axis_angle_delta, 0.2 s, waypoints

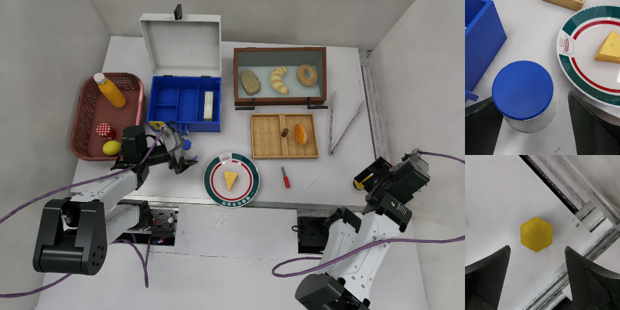R 149 -435 107, 51 -50 -70, -70 -72 0, 66. L 229 167 80, 39 -86 -33, -91 -42 2, 68. Camera -26 25 839, 31 0 -95, 5 -100 2

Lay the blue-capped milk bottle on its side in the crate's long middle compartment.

right position: 0.0 0.0 0.0; gripper: 6.6
left position: 0.7 0.4 -0.1; rotation: 0.60 -0.45 0.66 2.3; gripper: 6.8
